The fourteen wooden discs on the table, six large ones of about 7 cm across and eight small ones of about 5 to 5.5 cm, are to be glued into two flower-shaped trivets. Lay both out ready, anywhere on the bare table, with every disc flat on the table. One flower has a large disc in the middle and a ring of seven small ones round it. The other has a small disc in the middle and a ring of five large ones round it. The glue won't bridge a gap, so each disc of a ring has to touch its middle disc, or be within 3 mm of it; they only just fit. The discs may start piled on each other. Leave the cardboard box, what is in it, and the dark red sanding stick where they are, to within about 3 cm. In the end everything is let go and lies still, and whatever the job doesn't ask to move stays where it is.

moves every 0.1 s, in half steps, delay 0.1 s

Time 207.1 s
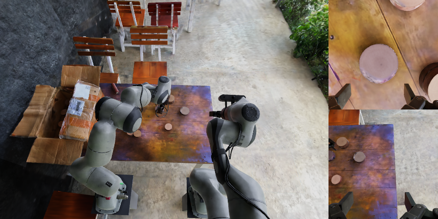C560 R583731373503589546600499496088e559680224 L503817431500600499544501590088e452685347

L498498502
L496498499
hold
hold
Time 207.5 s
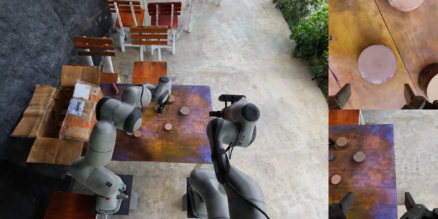C560 R583731373503589546600499496088e559680224 L503817432500600500544501590088e452685348

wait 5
L485506503
L474512509
L470514511
L470522511
L476526510
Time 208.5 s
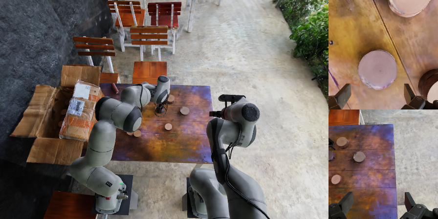C560 R583731373503589546600499496088e559680224 L500818433499600499543501590088e451685348

L482526507
L486526508
L490520508503506496500
L494520511503506496500
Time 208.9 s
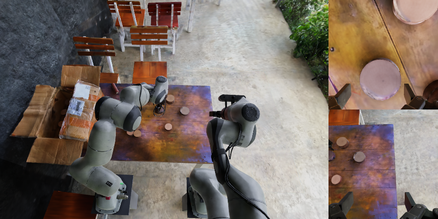C560 R583731373503589546600499496088e559680224 L497820433498600498542502591088e451686349

L494520511505506497500
L493522513505506497500
L496520511503506494500
L496516509503506494500
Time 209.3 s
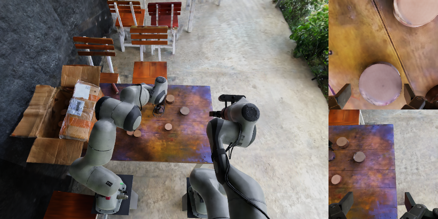C560 R583731373503589546600499496088e559680224 L496822433498600498542502591088e451687350

L500512508503506494500
L502508509503506494500
L505508507503506494500
L505508505503506496500
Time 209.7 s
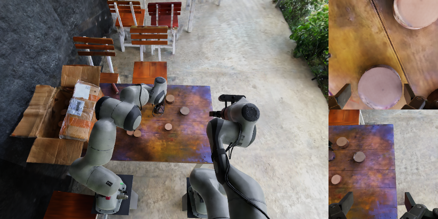C560 R583731373503589546600499496088e559680224 L495823434498600499542502591088e450688350

L504508503
L502506500
hold
hold
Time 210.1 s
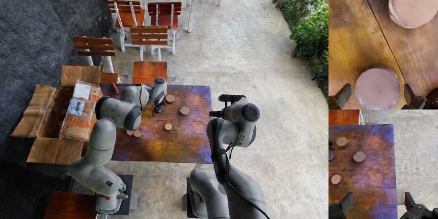C560 R583731373503589546600499496087e559680224 L495824435499600500545500589088e450688351

L502498498
L503498496
L505498497
L505498497
L503498496
L502498498
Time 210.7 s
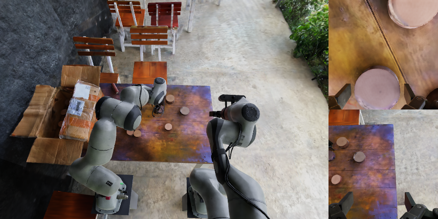C560 R583731373503589546600499496087e559680224 L495824435500600500545500590088e450688351

hold
hold
hold
L500498500500500500460
L500498500500500500460
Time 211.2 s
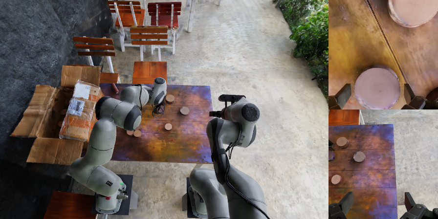C560 R583731373503589546600499496087e559680224 L496824435500600500544500590087e450688351

L500498500500500500460
L500498500500500500460
L500498498500500500460
L500498498500500500460
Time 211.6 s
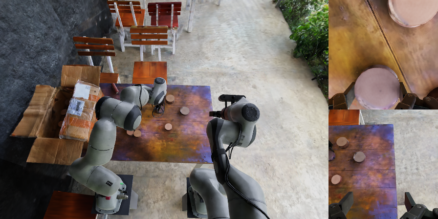C560 R583731373503589546600499496087e559680224 L496824435500600500544500590072e450688351

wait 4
L498486500
L500474498
L510456490500496500490
L518442479500492500490
L537448456498486502490
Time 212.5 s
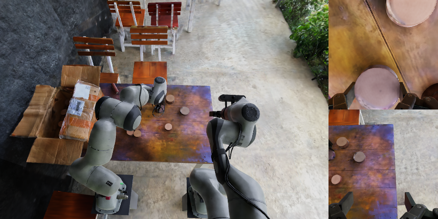C560 R583731373503589546600499496087e559680224 L497822435501600501544499590072e450687350

L551460436497480504490
L559474428497478504490
L564484421497476504490
L564488422497476504490
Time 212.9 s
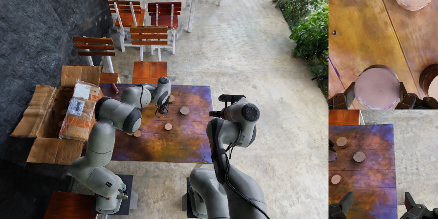C560 R583731373503589546600499496087e559680224 L505816429502600500538499592072e452683346

L562488428499474504490
L542488449501480504490
L542488451501480504490
L544490451501478504490
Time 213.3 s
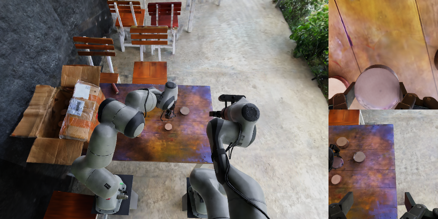C560 R583731373503589546600499496087e559680224 L516816418502600499530501595072e456682342

L553490445502476502490
L541492455504480503490
L543494453503480505490
L545494454503478505490
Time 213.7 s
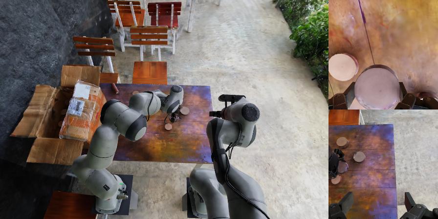C560 R583731373503589546600499496087e559680224 L524815410502600498522501598072e459681339

L545496454504478503490
L533496466504482503490
L523510476504484503490
L511520486504486503490
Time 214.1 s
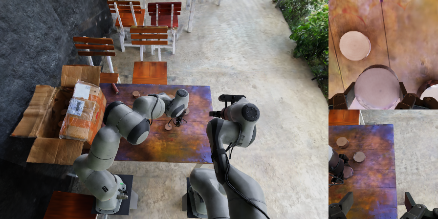C560 R583731373503589546600499496087e559680224 L532815403501600498515502599072e463681336

L508528491504486503490
L505526497504488503490
L500528502504490503490
L497528507504492503490
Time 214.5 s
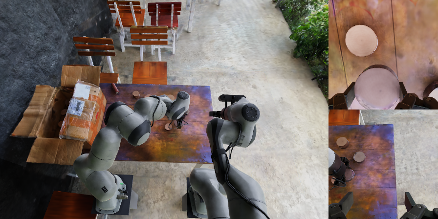C560 R583731373503589546600499496087e559680224 L533817400501600498511502599072e464681335

L492530511504494503490
L492530511504494503490
L490528510504494503490
L488524510504494503490
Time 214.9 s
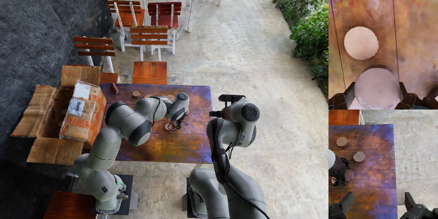C560 R583731373503589546600499496087e559680224 L531820400501600498510502599072e464682335

L490520510504494501490
L492516509
L496514509
L499510508
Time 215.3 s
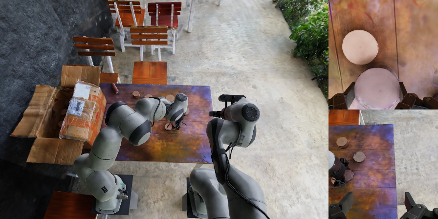C560 R583731373503589546600499496087e559680224 L530822400501600499509501600072e464682336

L500508508
L500508508
L500508508
L500508508
L501508504
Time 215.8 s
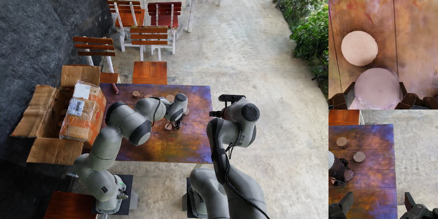C560 R583731373503589546600499496087e559680224 L529822401501600499509501600072e464682336

L504506503
L504504501
L504502503
L503500505
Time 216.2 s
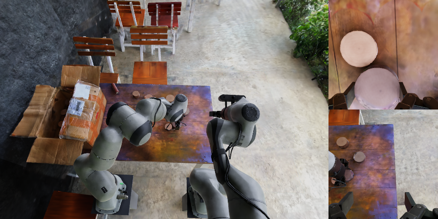C560 R583731373503589546600499496087e559680224 L529823401501600500508500600072e465683336

L501498504
L501498504
L503498505
hold
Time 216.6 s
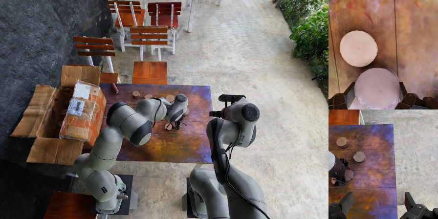C560 R583731373503589546600499496087e559680224 L529823401501600500507500600072e465683335

hold
hold
hold
hold
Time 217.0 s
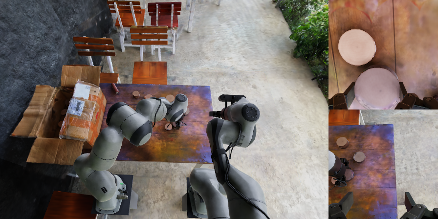C560 R583731373503589546600499496087e559680224 L530823402501600500507500600072e465683336

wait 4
L494500497
L490500498
L488498498
L484498497
L484498497
L486498497
L487498495
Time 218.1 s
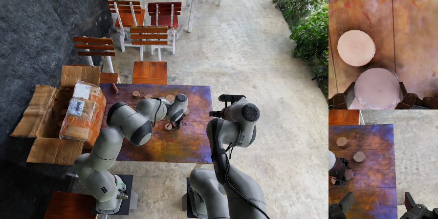C560 R583731373503589546600499496087e559680224 L530823402501600500507500600072e465683336

L487498495
L489498496
L489498496
L489498494
L491498494
L493496495
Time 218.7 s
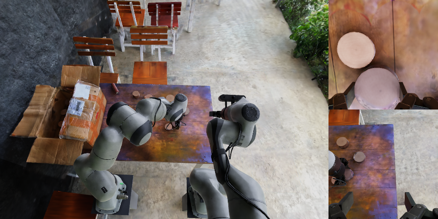C560 R583731373503589546600499496087e559680224 L529823402500600500507500600072e465683336

L497494495
L499494496
L500492498
L500492498
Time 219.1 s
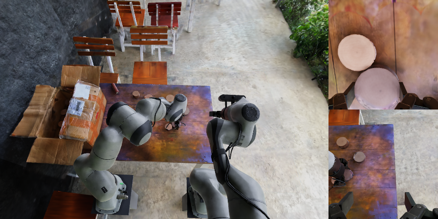C560 R583731373503589546600499496087e559680224 L528824402500600500507500600072e465683336

L500494498
L500496498
hold
hold
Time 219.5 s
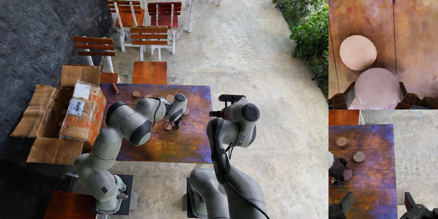C560 R583731373503589546600499496087e559680224 L528823401500600500508500600072e465682335

hold
hold
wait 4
L502502500500500500517
L502502500500500500517
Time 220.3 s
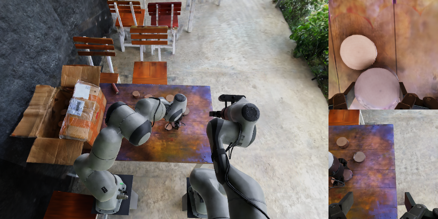C560 R583731373503589546600499496087e559680224 L528822401500600500508500600072e464682335

L502502500500500500517
L500502500500500500510
hold
hold
